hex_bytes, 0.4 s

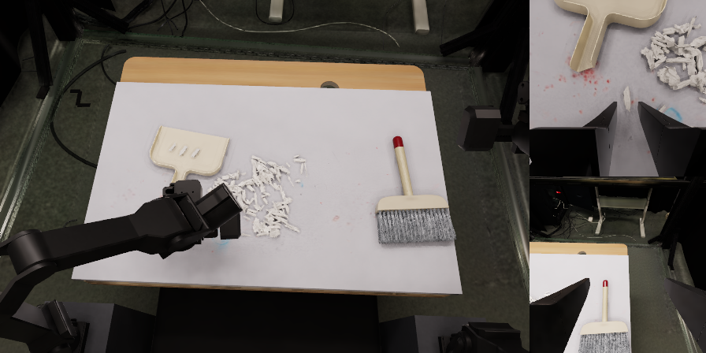R 378 521 338, 1 63 78, 100 -1 -1, 86. L -140 782 244, -4 91 40, 100 2 6, 24. Camera 814, 0 91 40, 100 0 0

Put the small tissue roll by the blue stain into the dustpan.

8008008008008008000008018058DA800800800B3F
